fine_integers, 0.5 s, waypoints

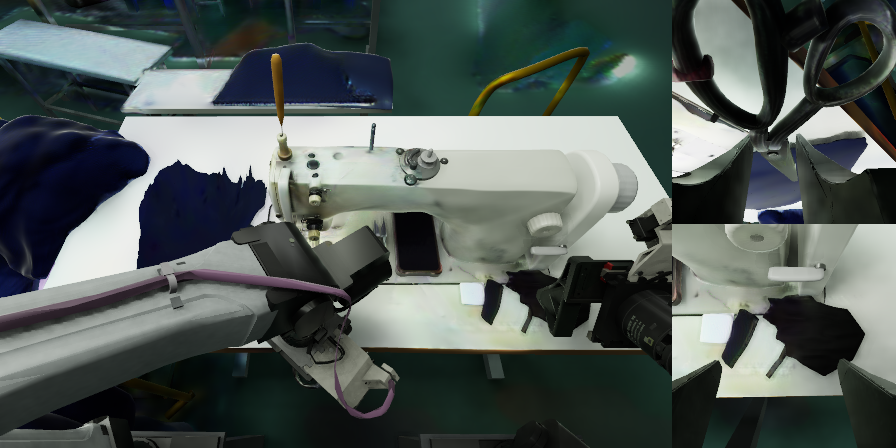R 202 -334 136, 80 -2 -60, 0 -100 2, 87. L 182 57 66, 3 4 -100, -77 64 0, 31. Camera 52 -19 558, 52 1 -86, 1 -100 -1
20208,-33426,13576,27917,136,13914,8690,18249,5682,6557,-13075,28057,365,3138

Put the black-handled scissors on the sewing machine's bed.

20213,-33429,13572,27911,133,13920,8697,22156,-6405,5233,-7850,29631,303,0
